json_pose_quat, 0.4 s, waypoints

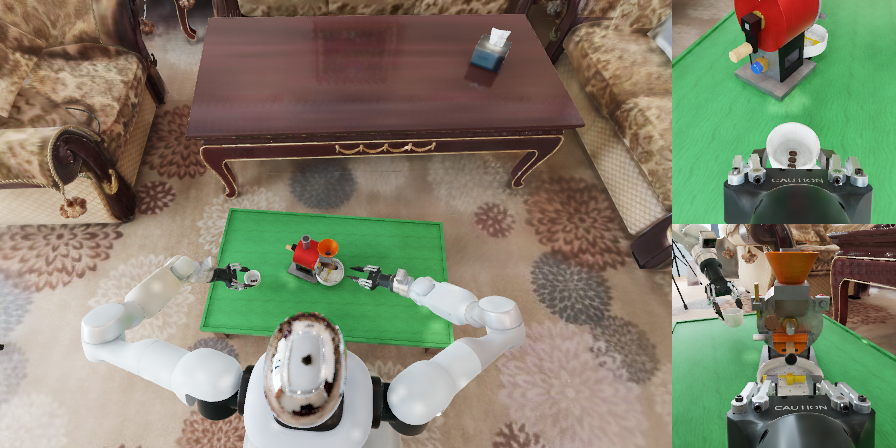R 490 -79 309, 31 89 -35, 94 -33 0, 35. L 449 309 264, 23 -67 -71, -95 -31 -2, 60. Camera -85 -34 1651, 51 2 -86, 8 -100 2
{"right": {"position": [0.490, -0.079, 0.309], "rotation": [0.331, -0.670, -0.476, -0.464], "gripper": 0.035}, "left": {"position": [0.449, 0.309, 0.264], "rotation": [0.218, 0.745, -0.546, 0.315], "gripper": 0.060}}

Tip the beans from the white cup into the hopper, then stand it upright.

{"right": {"gripper": 0.034}, "left": {"position": [0.412, 0.276, 0.337], "rotation": [0.198, 0.713, -0.597, 0.309], "gripper": 0.019}}
